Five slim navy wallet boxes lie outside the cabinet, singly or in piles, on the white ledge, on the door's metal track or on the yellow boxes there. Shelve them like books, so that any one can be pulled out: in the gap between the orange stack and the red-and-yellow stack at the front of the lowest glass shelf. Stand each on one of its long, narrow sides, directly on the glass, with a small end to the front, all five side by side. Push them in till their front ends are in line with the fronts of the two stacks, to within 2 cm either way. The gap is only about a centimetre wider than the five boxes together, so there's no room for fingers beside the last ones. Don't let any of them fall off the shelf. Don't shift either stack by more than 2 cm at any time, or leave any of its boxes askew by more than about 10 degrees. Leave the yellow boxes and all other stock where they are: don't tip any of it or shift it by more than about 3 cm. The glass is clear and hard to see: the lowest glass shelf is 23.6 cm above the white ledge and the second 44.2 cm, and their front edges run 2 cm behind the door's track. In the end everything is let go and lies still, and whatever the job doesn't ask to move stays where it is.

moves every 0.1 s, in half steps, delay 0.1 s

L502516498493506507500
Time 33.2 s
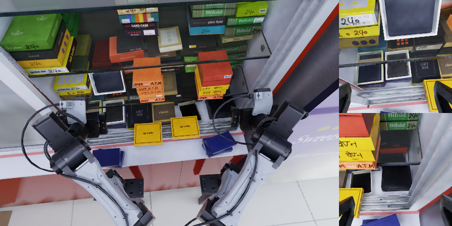C560 R563646337495552585600498508098 L426647332496553585600502503098

L503532494485510516500
L507546493476518520500
L512558492471524523500
L512564490469526525489
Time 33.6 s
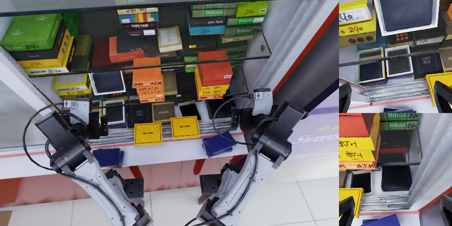C560 R563646337495552585600498508098 L427649332496556583600507500098

L512570488467528526489
L513570486467530526494
L511570484467530526500
L510570481465532526500
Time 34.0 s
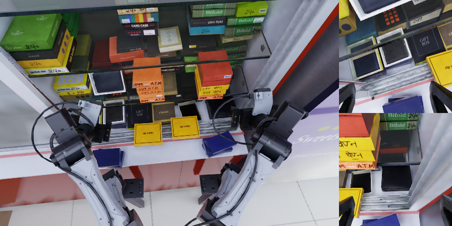C560 R563646337495552585600498508098 L430659331501568573596519481088

L510570479465532526500
L510570477465534526500
L511572476465536526500
L511570472465536526500
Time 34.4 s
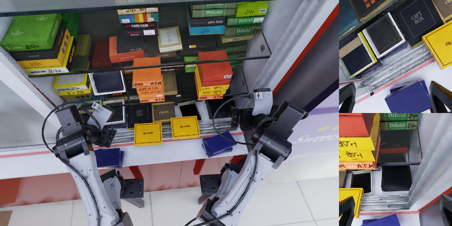C560 R563646337495552585600498508098 L432669330504580560589525461088

L509568471465538526500
L508566469465538526500
L506566469463538524500
L506564467463540524500
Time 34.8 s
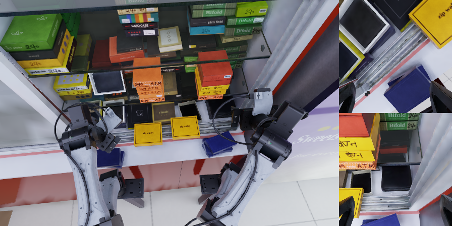C560 R563646337495552585600498508098 L434679327504589546576527441088

L507562465465540524500
L505558462465542524500
L503556460465540524500
L501552462465540522500
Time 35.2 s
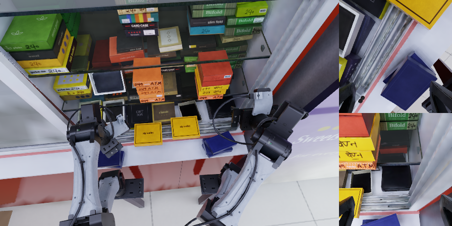C560 R563646337495552585600498508098 L435687324502595532561524424088

L501552462465540522500
L499548461467540522500
L499542461470538521500
L496530467477528516500
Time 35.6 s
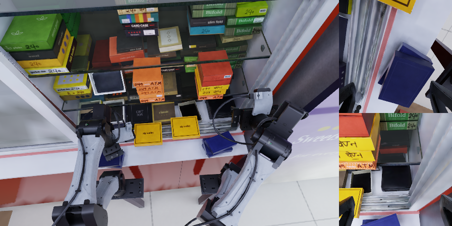C560 R563646337495552585600498508098 L436695321496599516539516409088

L493524470479526514500
L495522475481524515500
L496522475481524513500
L496518477484520511500
